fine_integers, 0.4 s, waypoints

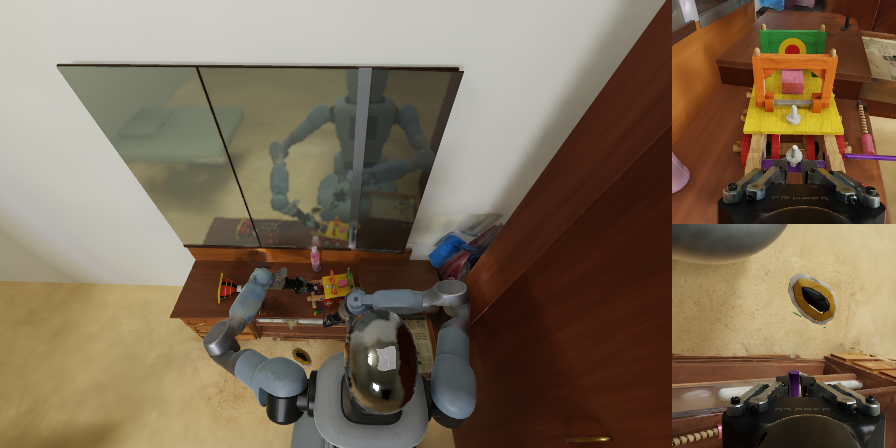R 347 144 65, 0 49 -87, -14 86 49, 12. L 533 207 77, 15 -80 -58, -98 -18 0, 16. Camera -124 76 1340, 66 2 -75, 3 -100 0
34744,14429,6497,-2099,29977,7848,1248,53256,20720,7664,18237,-15156,9332,1602

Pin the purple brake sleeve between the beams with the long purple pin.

34762,14408,6500,-2110,29983,7857,0,53619,19712,7506,17941,-14919,9596,0
